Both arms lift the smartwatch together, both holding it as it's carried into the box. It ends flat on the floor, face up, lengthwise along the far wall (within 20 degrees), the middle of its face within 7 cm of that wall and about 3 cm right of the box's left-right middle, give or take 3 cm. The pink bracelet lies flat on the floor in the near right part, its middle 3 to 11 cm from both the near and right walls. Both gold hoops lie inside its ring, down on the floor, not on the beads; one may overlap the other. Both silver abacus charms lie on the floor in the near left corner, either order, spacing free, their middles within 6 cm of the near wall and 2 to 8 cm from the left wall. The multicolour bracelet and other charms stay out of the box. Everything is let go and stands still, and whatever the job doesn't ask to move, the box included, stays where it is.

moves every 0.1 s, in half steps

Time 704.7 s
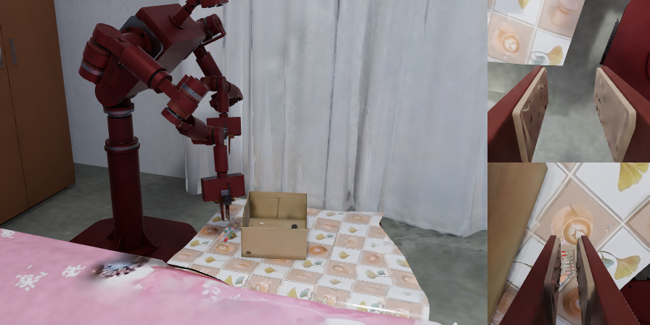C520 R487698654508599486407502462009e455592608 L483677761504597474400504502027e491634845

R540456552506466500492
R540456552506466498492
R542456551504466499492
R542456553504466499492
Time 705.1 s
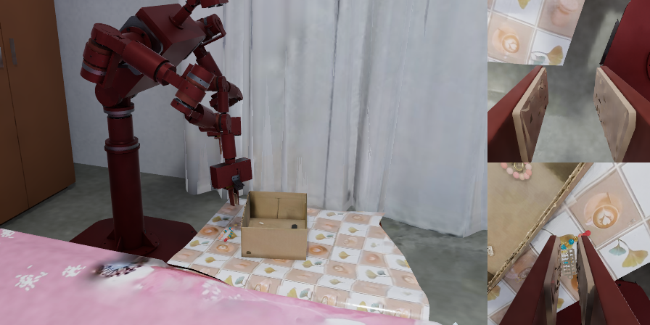C520 R494690664510599492419503442009e460587612 L483677761504597474400504502027e491634845

R524474532504480499492
R507494508
hold
hold
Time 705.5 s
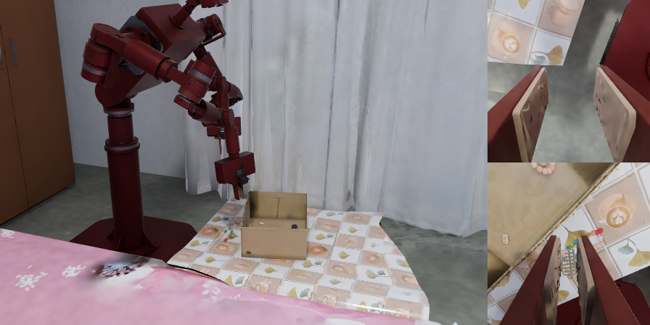C520 R498687668512599495424506435009e462584614 L483677761504597474400504502027e491634845

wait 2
R500500500502486499492
R500500500506470500492
R500500500508466499492
R500498500508468499492
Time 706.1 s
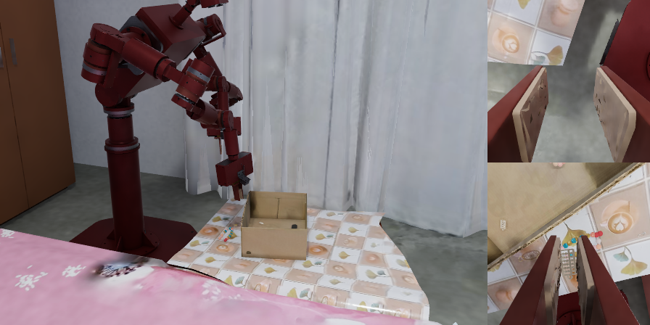C520 R498687668513599501439509421009e461583611 L483677761504597474400504502027e491634845

R500498500508468499492
R502500499508468497492
R501500497504482499492
hold
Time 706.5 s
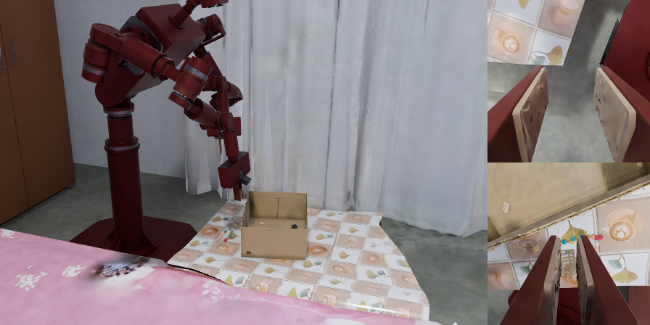C520 R498687668513599508454513412009e460581608 L483677761504597474400504502027e491634845

hold
hold
R503502503e501504502
R516508509501496497492e503510509
R533516520503492497493e506520521
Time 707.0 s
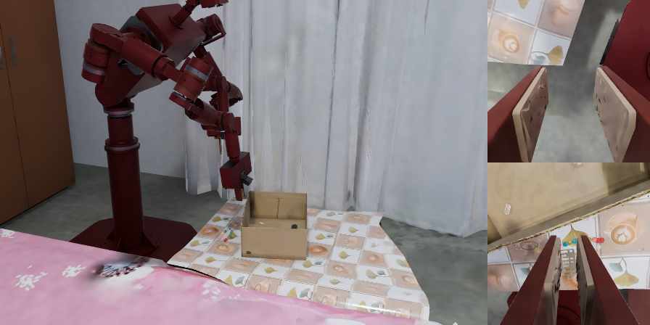C520 R500688669514599508457513411009e460582609 L483677761504597474400504502027e491634845

R546526528503488497493e510530535
R553532536503486497493e510538545
R557538541503486497493e511544554
R556544544505484496493e507548561
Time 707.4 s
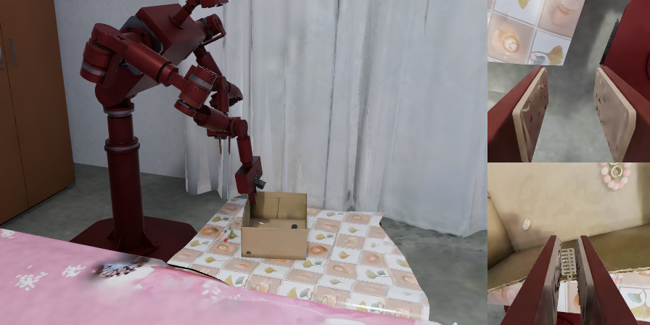C520 R513695676516598512468516407008e462590619 L483677761504597474400504502027e491634845

R552546545505484496493e505550566
R545550543504486499493e500550572
R533556544504486501493e498548577
R519558542504486501493e493546577
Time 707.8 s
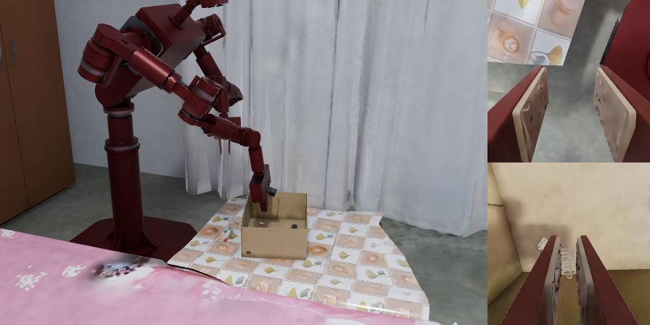C520 R521705683516598515478519404008e463599632 L483677761504597474400504502027e491634845

R507558538504486501493e490540574
R492558532503486503493e489536570
R482554528504490505493e487530564
R476548523504492505493e488524555
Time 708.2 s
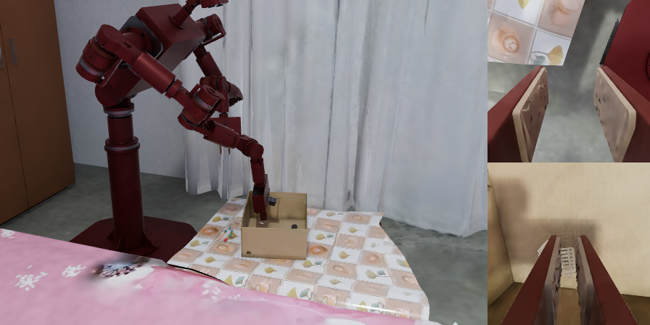C520 R520718689512597519489521403008e460607647 L483677761504597474400504502027e491634845

R475540520501492504493e489518546
R478530514501494504493e491512535
R484518510e495508521
R493506505e498504507
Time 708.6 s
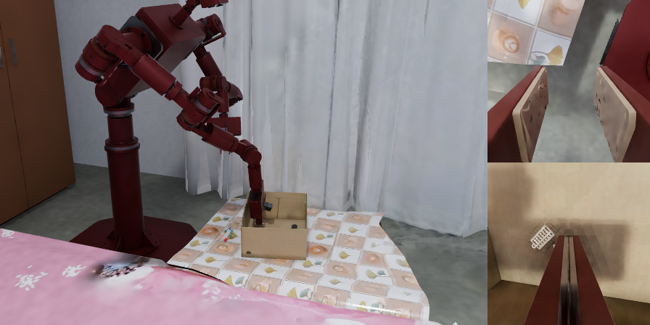C520 R517723691509597520492521403000e459610654 L483677761504597474400504502027e491634845

hold
hold
hold
hold
R500500500500500500524
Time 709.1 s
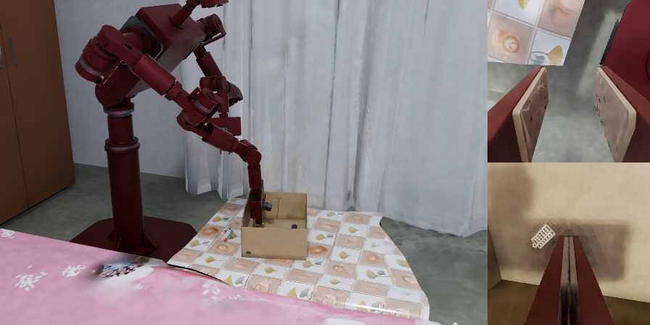C520 R517723692509597521492521403008e459610654 L483677761504597474400504502027e491634845

R500500500500500500524
R500500500500500500508
hold
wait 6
R503474501
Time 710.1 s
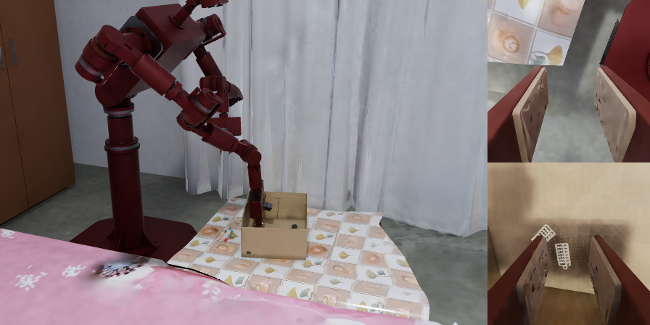C520 R517723692509597521492521403025e459610654 L483677761504597474400504502027e491634845

R506448500497500499500
R510426492
R511410494497500497500
R506404487495500493500
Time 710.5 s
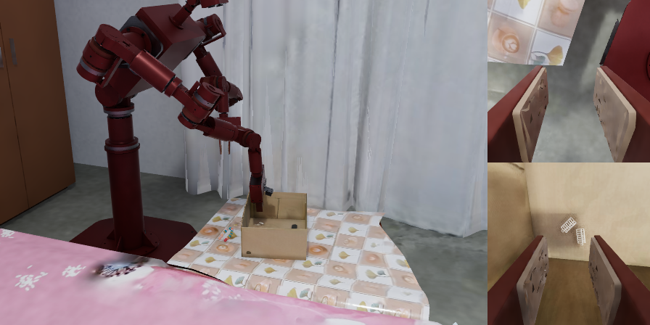C520 R517709693510597520490521403025e461604640 L483677761504597474400504502027e491634845

R498404484493500492500
R487408475490500489500
R478410468488500485500
R472414463486500486500
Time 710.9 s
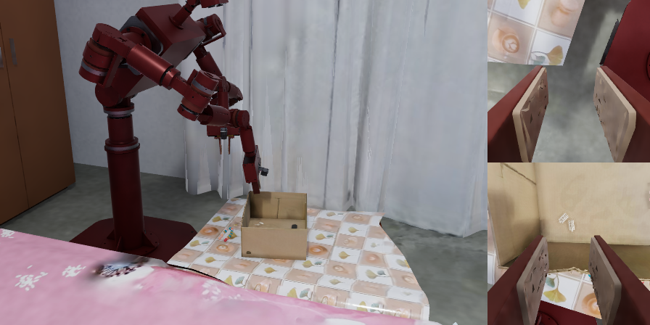C520 R514686688519597513491515401025e463593624 L483677761504597474400504502027e491634845

R470414464486502486500
R469414462486502484500e496460453
R469414462486500484500
R470414464486502486500
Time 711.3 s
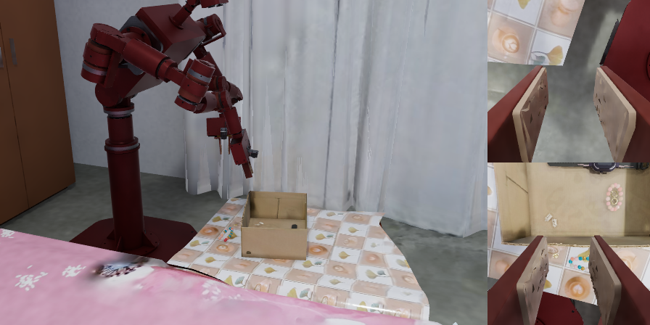C520 R507668681530596503490506401025e463584615 L483677761504597474400504502027e491634845

R470414464486502486500
R484450478492500490500
R497488492
hold
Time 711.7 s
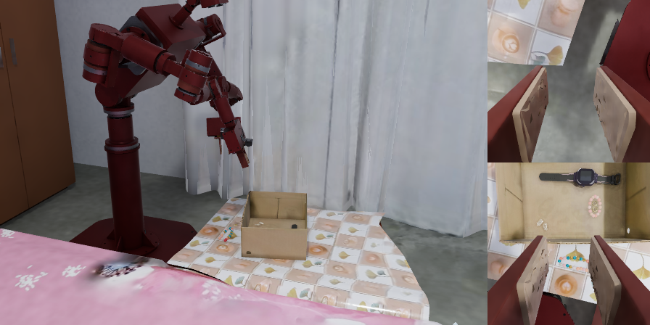C520 R504659677535593498490501400025e463578612 L483677761504597474400504502027e491634845

hold
hold
hold
hold
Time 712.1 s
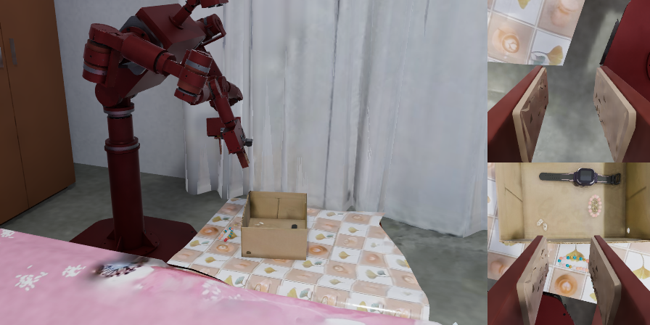C520 R504659677535594498490501400025e463578612 L483677761504597474400504502027e491634845

hold
hold
hold
hold
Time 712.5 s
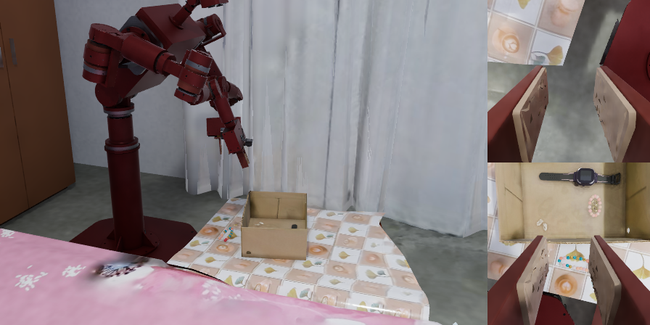C520 R504659677535594498490501400025e463578612 L483677761504597474400504502027e491634845

hold
hold
hold
hold
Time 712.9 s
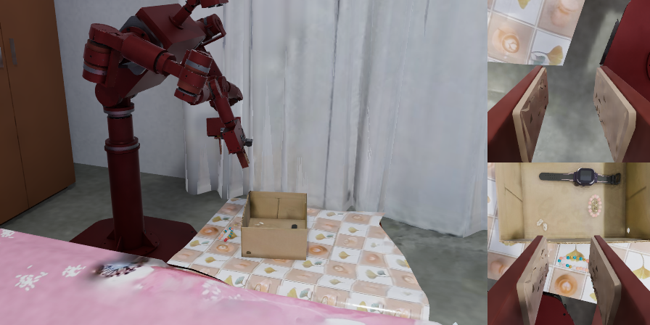C520 R504659677535594498490501400025e463578612 L483677761504597474400504502027e491634845

done
